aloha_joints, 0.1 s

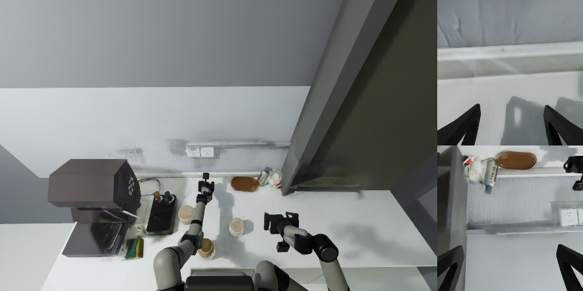R joints 37 71 117 -141 22 -68 -86, 275 -245 427, 79 3 -61, -3 100 2, 89. L joints -18 -14 0 -60 -6 24 1, 687 80 51, 85 -9 -53, -10 -99 1, 62. Camera -87 1 1227, 70 0 -72, 0 -100 0
[-0.318, -0.251, 0.003, -1.056, -0.111, 0.415, 0.019, 0.69, 0.639, 1.241, 2.042, -2.457, 0.392, -1.194, -1.497, 0.99]

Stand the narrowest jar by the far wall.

[-0.313, -0.244, -0.001, -1.055, -0.114, 0.423, 0.014, 0.70, 0.639, 1.241, 2.042, -2.457, 0.392, -1.194, -1.497, 0.99]
